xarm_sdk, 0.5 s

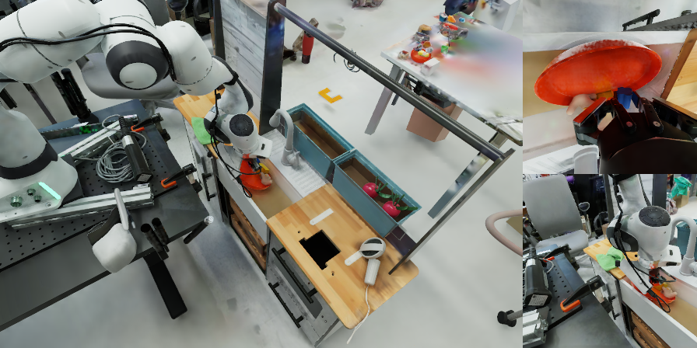R 604 -30 -40, 22 29 -93, -5 96 28, 35. Camera 245 -728 927, 30 52 -80, 87 -50 1
arm.set_servo_cartesian([604.4, -30.3, -40.1, 163.0, 13.1, 178.8])
arm.set_gripper_position(347)

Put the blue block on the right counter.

arm.set_servo_cartesian([590.2, -51.1, 33.9, 162.1, 13.3, 179.3])
arm.set_gripper_position(0)
